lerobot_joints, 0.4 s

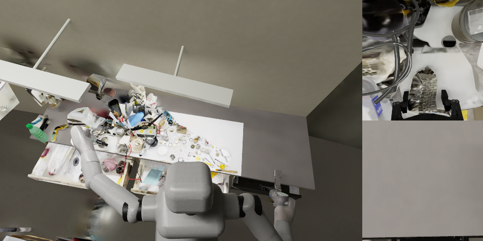R joints -48 32 26 -89 36 28 15, 184 -547 -98, 49 -10 -87, -21 -98 0, 70. L joints -58 51 51 -29 -5 38 -65, 485 570 19, 21 -8 -98, -36 -93 0, 58. Camera -112 37 1357, 50 -1 -87, -3 -100 0
{"right_j1.pos": -47.5, "right_j2.pos": 32.0, "right_j3.pos": 26.4, "right_j4.pos": -89.1, "right_j5.pos": 36.0, "right_j6.pos": 28.5, "right_j7.pos": 14.5, "right_grip.pos": 100, "left_j1.pos": -57.6, "left_j2.pos": 50.6, "left_j3.pos": 51.4, "left_j4.pos": -29.3, "left_j5.pos": -5.3, "left_j6.pos": 37.6, "left_j7.pos": -65.5, "left_grip.pos": 83}

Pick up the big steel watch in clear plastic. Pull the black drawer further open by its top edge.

{"right_j1.pos": -48.2, "right_j2.pos": 31.4, "right_j3.pos": 26.0, "right_j4.pos": -88.4, "right_j5.pos": 35.6, "right_j6.pos": 26.8, "right_j7.pos": 14.7, "right_grip.pos": 100, "left_j1.pos": -57.5, "left_j2.pos": 50.8, "left_j3.pos": 51.4, "left_j4.pos": -29.9, "left_j5.pos": -5.2, "left_j6.pos": 37.9, "left_j7.pos": -65.3, "left_grip.pos": 0}
